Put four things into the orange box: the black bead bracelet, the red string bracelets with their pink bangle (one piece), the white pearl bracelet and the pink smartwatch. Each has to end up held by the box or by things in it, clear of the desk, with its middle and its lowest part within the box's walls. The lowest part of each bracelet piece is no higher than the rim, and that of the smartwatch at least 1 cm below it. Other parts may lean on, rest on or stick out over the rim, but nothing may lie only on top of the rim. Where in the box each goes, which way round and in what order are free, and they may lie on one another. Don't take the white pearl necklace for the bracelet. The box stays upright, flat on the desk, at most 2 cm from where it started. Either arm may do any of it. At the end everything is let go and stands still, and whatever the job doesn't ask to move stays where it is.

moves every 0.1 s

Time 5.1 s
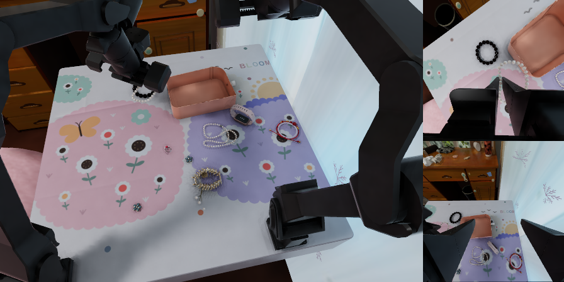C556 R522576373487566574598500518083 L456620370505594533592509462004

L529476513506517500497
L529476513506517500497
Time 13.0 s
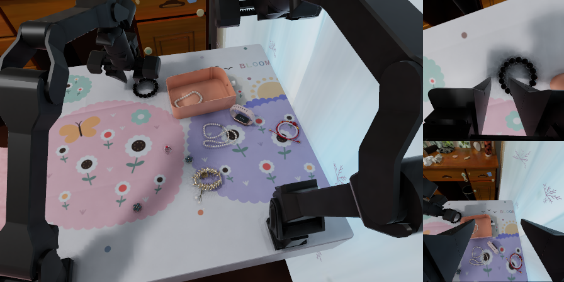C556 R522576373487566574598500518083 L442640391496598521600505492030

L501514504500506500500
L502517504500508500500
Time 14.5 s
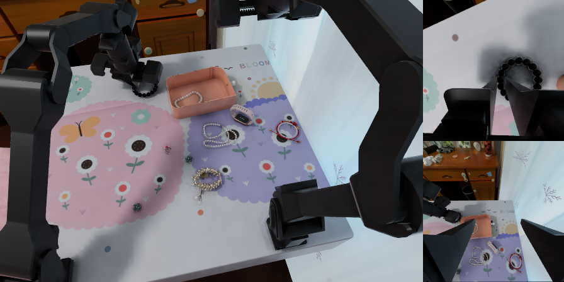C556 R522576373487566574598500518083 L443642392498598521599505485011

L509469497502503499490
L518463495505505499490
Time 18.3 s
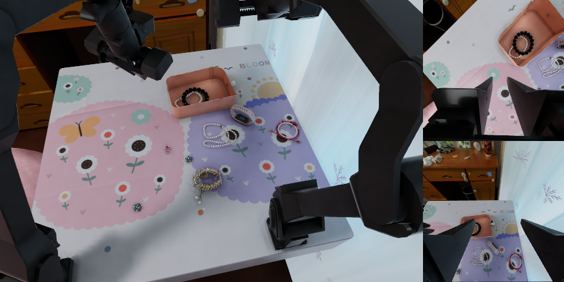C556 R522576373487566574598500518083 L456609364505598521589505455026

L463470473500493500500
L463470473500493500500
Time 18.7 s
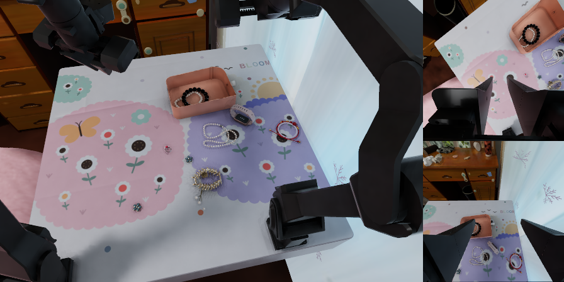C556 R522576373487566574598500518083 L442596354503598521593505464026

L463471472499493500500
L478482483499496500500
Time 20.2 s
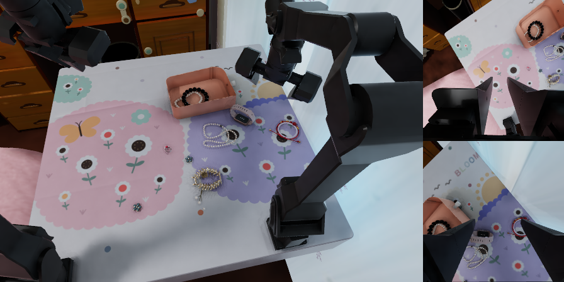C556 R541625364512595529585506447083 L434590348502598521595505469026

R525554467482527500500
R518539471487521499500
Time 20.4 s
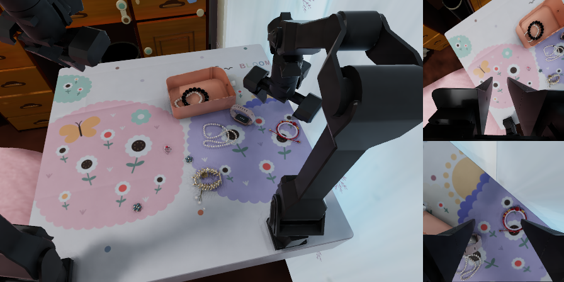C556 R546635357516597515574498433083 L434590348502598521595505469026

R510523481493513499500
R504509492497505500500
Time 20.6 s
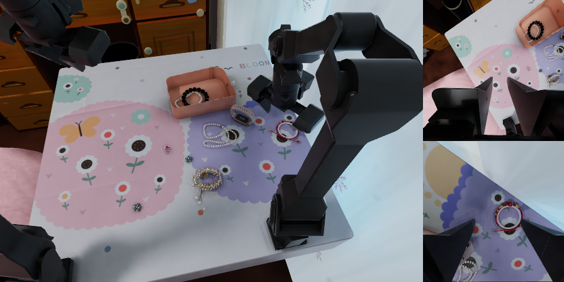C556 R548639354518598510569495428083 L434590348502598521595505469026

R501502499
hold
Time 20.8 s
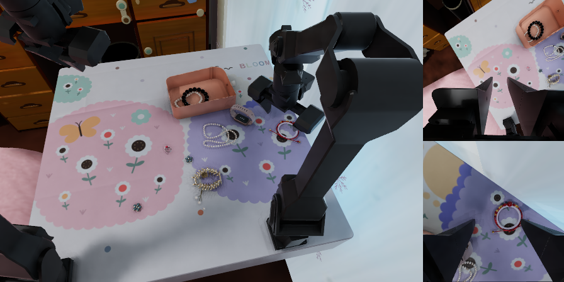C556 R548639354518598510569495427083 L434590348502598521595505469026

hold
hold
hold
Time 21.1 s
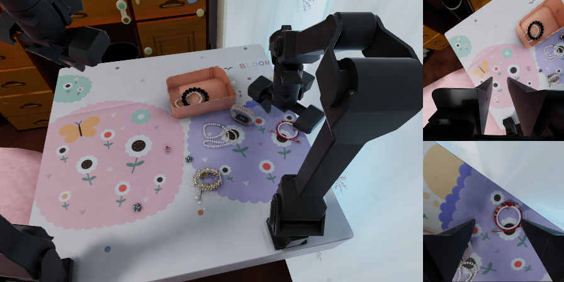C556 R548639354518598510569495427083 L434590348502598521595505469026

R500502499500500500460
R500504500500500500460
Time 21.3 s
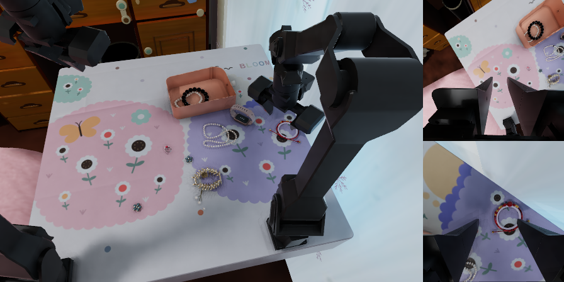C556 R548640354518598510569495427058 L434590348502598521595505469026

R500505500500500500460
R500505501500500500481
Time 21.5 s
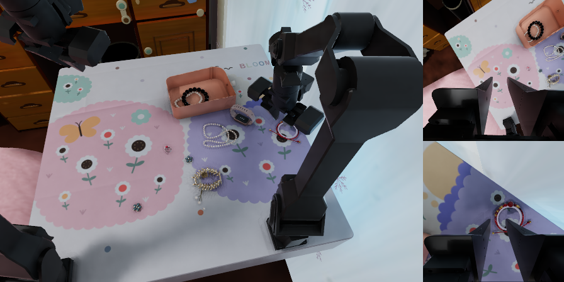C556 R548641354518598510569495427026 L434590348502598521595505469026

R500505500
R500505500
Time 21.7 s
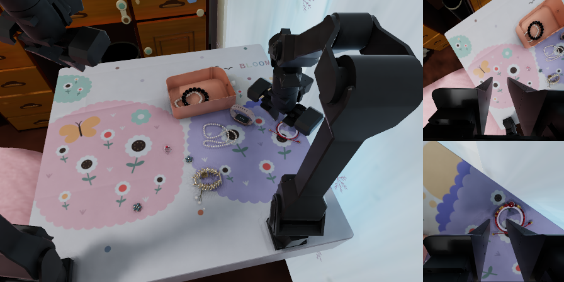C556 R548641354518598510569495427028 L434590348502598521595505469026

R500505500
R500505500
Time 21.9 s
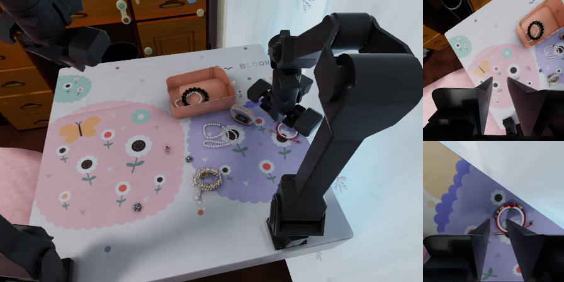C556 R548642354518598510569495427028 L434590348502598521595505469026

R500505500
R500505500
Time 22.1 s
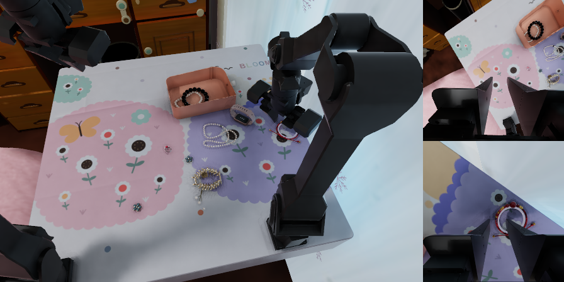C556 R548643354518598510569495427028 L434590348502598521595505469026

R500505500
R501504500
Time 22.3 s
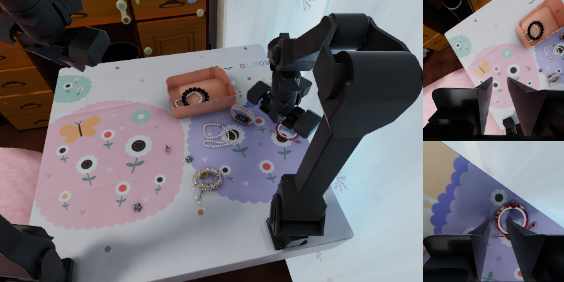C556 R548644354518598510569495427028 L434590348502598521595505469026

R500500500
R500500500
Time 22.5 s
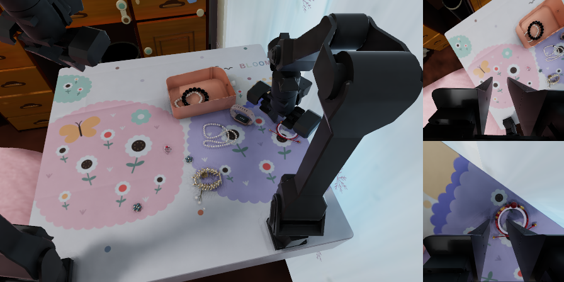C556 R548644354517598510569495428028 L434590348502598521595505469026

R501499500
hold
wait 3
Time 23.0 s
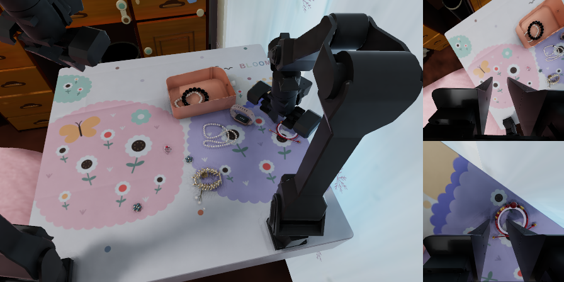C556 R548644354517598510569495427028 L434590348502598521595505469026

R500499500500500500473
R500499500500500500473
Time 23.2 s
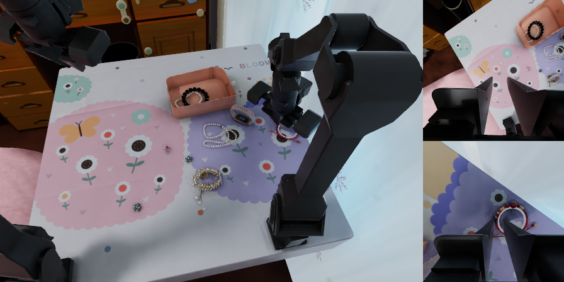C556 R548644354517598510569495428009 L434590348502598521595505469026

R500499501501500500486
hold
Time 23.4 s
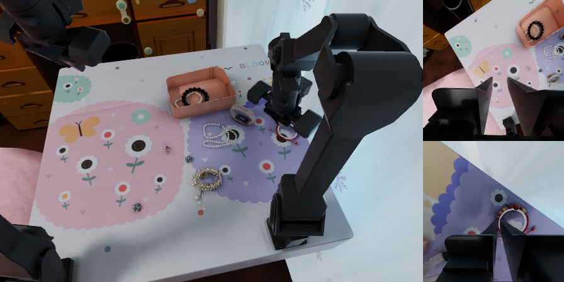C556 R548644354517598510569495427003 L434590348502598521595505469026

hold
hold
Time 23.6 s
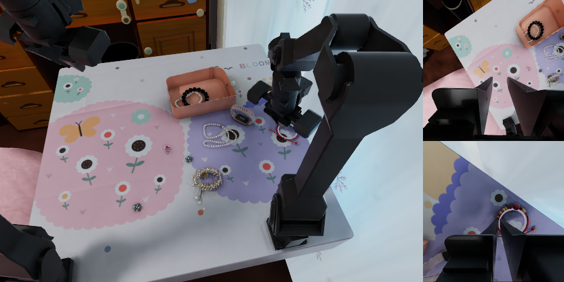C556 R548644354517598510569495427003 L434590348502598521595505469026

R500489499
R500478499
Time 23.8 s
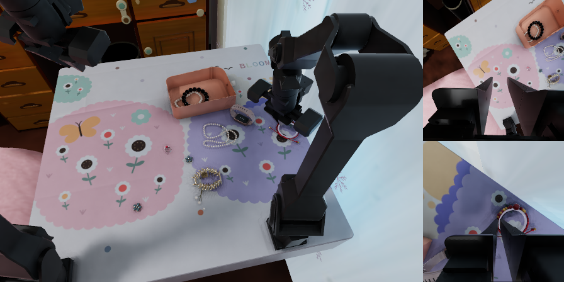C556 R548641354517598510569496427003 L434590348502598521595505469026

R498468501500493500498
R497464500499485500498
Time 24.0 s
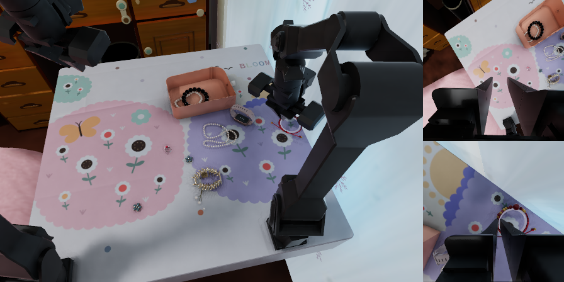C556 R548634354517598511573495432003 L434590348502598521595505469026

R491463504500481500498
R484465505501481499498
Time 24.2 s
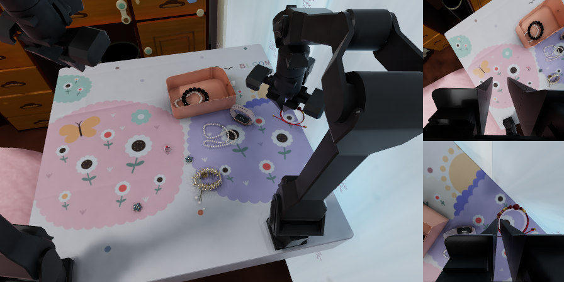C556 R546627355515598513582495443003 L434590348502598521595505469026

R478468506501482500498
R476469507500482500498
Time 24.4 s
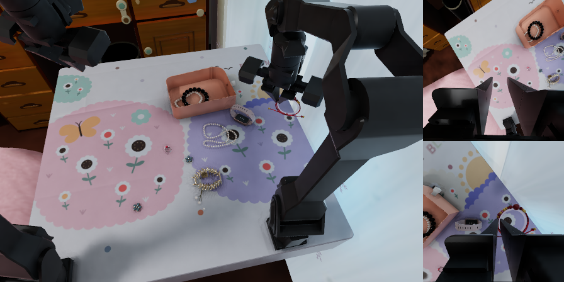C556 R542622356514598515587495450003 L434590348502598521595505469026

R475470508500482500498
R474471507500481500498
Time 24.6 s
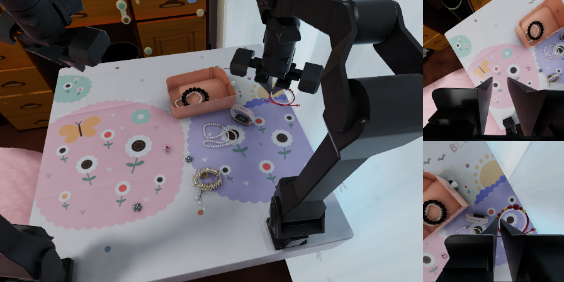C556 R536615358511598517593495465003 L434590348502598521595505469026

R475471508501481500498
R475471507500481500498
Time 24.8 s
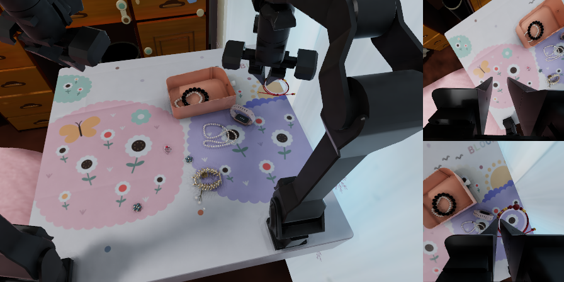C556 R531609360509598518597495477003 L434590348502598521595505469026

R485482504500489500498
R496494502500497500498
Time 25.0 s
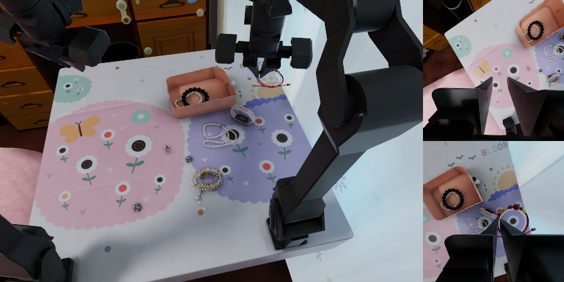C556 R528606360507598519599496485003 L434590348502598521595505469026

hold
hold
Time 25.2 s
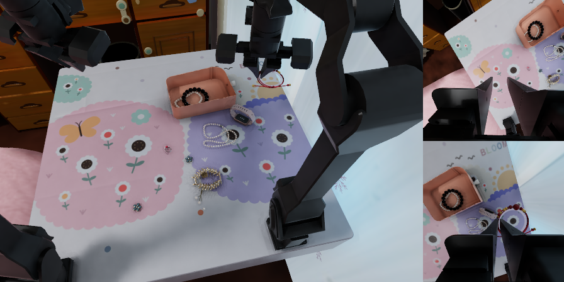C556 R529606361507598518599496484003 L434590348502598521595505469026

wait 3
R494503504500498500498
R480512515500494500498
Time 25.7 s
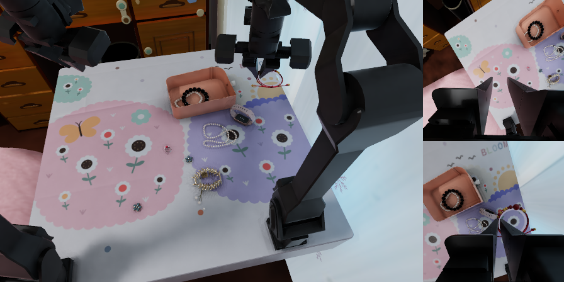C556 R527607362507598518599496486003 L434590348502598521595505469026

R460524526500488500498
R442536532501483500498
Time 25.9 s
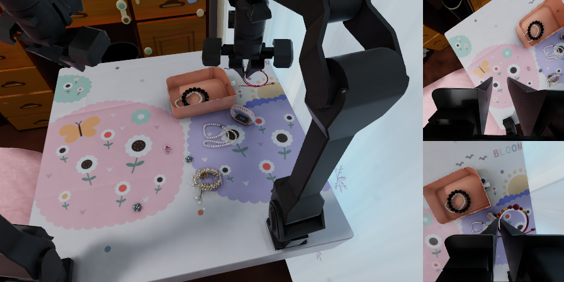C556 R518613367505598519600495495003 L434590348502598521595505469026

R430545531501480500498
R425550524500480500498
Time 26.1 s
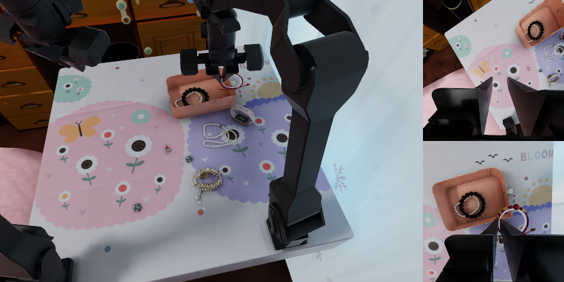C556 R504623373503598520599495509003 L434590348502598521595505469026

R427549514500482500498
R441542506500485501498
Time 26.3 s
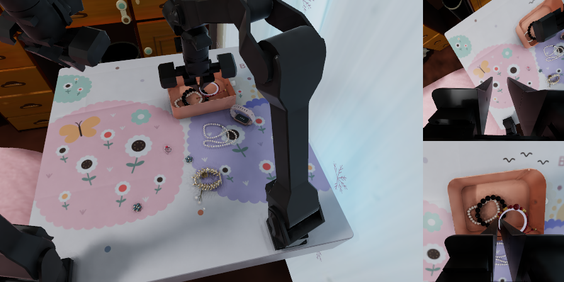C556 R490633375501598520598495521003 L434590348502598521595505469026

R462527501500491501498
R485511501500496500498
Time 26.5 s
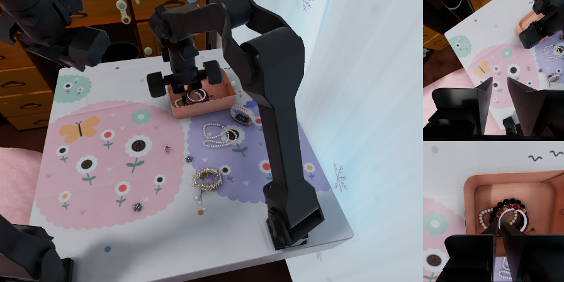C556 R484638375499598520596496527003 L434590348502598521595505469026

R497501500
R501498501
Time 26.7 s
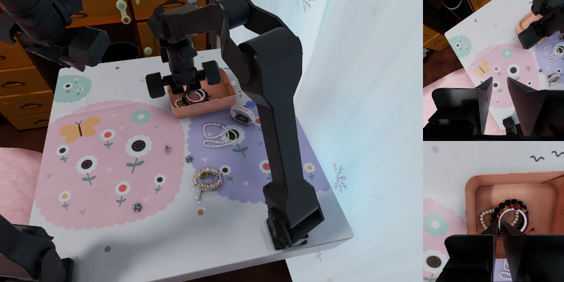C556 R483638375499598520596496527003 L434590348502598521595505469026

hold
hold
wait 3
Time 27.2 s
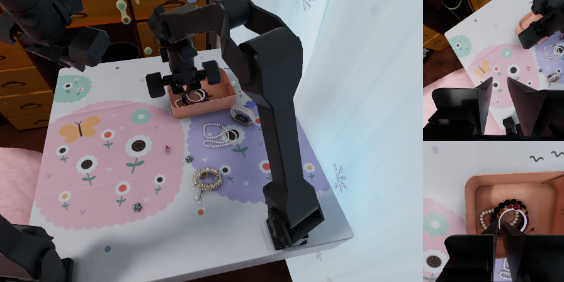C556 R483638375499598520596496527003 L434590348502598521595505469026

R500500500500500500536
R499499500500500500536
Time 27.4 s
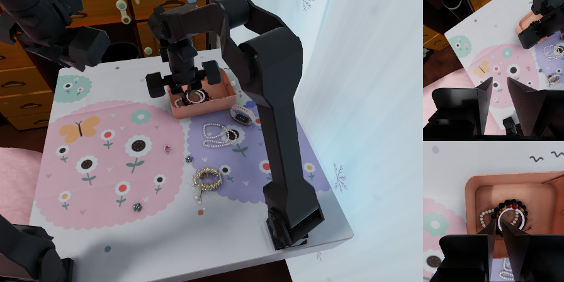C556 R483638375499598520596496527020 L434590348502598521595505469026

R500489500500500500529
R501481500500500500508
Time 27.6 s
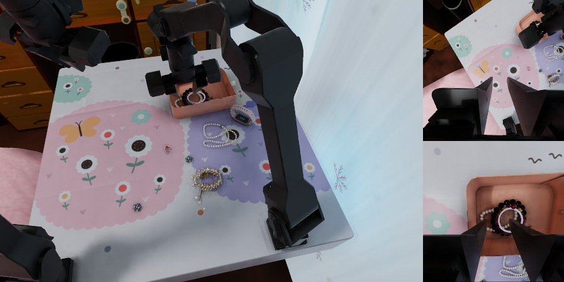C556 R483636375499598520596496527040 L434590348502598521595505469026

R504475498500494501500
R508474496500487501500
